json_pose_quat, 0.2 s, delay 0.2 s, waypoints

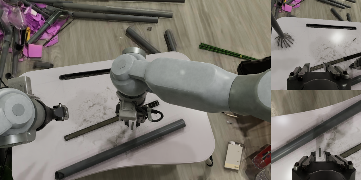R 550 8 13, 0 0 -100, 25 97 0, 21. L 556 203 136, 38 -18 -91, -2 -98 18, 36. Camera 138 68 981, 48 -8 -87, -16 -99 0
{"right": {"position": [0.550, 0.008, 0.013], "rotation": [0.002, -0.127, -0.992, 0.001], "gripper": 0.021}, "left": {"position": [0.556, 0.203, 0.136], "rotation": [0.092, 0.977, 0.006, 0.194], "gripper": 0.036}}

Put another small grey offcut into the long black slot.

{"right": {"position": [0.550, 0.008, 0.006], "rotation": [0.000, -0.129, -0.992, -0.001], "gripper": 0.017}, "left": {"position": [0.555, 0.203, 0.136], "rotation": [0.087, 0.976, 0.005, 0.198], "gripper": 0.037}}
